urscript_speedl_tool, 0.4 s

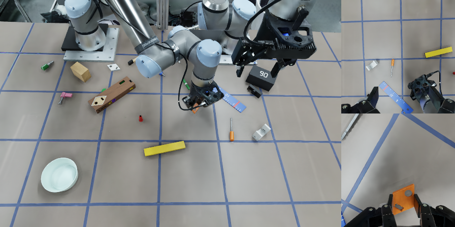R 138 753 486, 0 100 1, -84 0 -55, 39. L 243 418 369, 2 100 -8, -100 2 0, 88. Camera 803, 4 86 51, 100 -5 0

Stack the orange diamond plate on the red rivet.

speedl(in_tool([0.000, 0.000, -0.012, 0.00, 0.00, 0.00]), a=5) # right
rq_move(255) # right
speedl(in_tool([0.000, 0.000, 0.000, 0.00, 0.00, 0.00]), a=5) # left
rq_move(0) # left
